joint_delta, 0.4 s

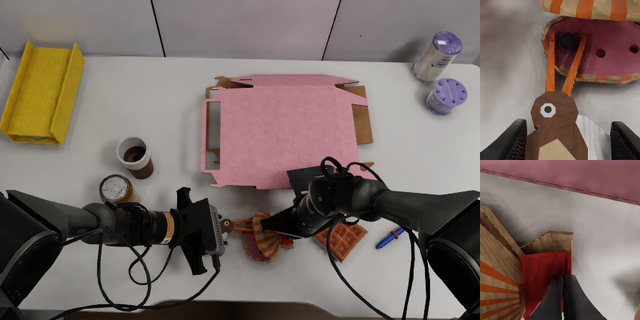R joints 34 107 -46 16 30 13, 222 -105 27, -4 18 -98, 18 -97 -19, 0. L joints -34 108 -30 60 -32 -22, 218 42 43, 16 -65 -74, -97 -23 0, 48. Camera 10 5 863, 40 -1 -91, 0 -100 1

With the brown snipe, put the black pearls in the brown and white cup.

R501515501491487506500 L503499506509496497491
